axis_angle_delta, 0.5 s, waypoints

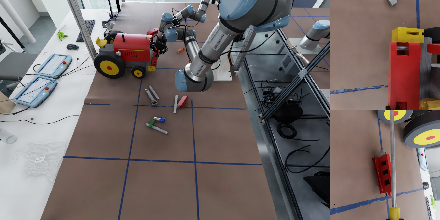R 455 -427 106, 83 20 -52, 54 -11 83, 15. L 475 1 143, 24 -1 -97, 97 -5 24, 8. Camera 375 1114 1009, 2 -56 -83, -100 -3 0

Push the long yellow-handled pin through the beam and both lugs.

right position: 1.4 1.6 0.2; rotation: -0.67 -0.58 0.45 5.2; gripper: 0.0
left position: 0.0 0.0 0.0; rotation: -0.95 -0.06 -0.30 0.1; gripper: 0.0
